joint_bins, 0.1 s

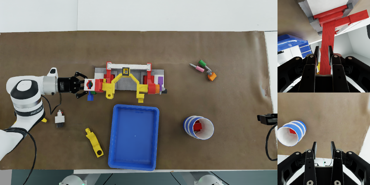R joints -4 -23 -2 -121 -1 97 -10, 430 -455 307, -1 0 -100, 9 -100 0, 36. L joints -1 21 2 -116 -75 105 -25, 591 234 97, 7 -93 -36, 95 -5 31, 22. Camera 459 2 858, 12 0 -99, -1 -100 0

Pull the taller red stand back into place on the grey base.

128 128 128 128 128 128 128 105 127 128 128 128 127 129 129 65
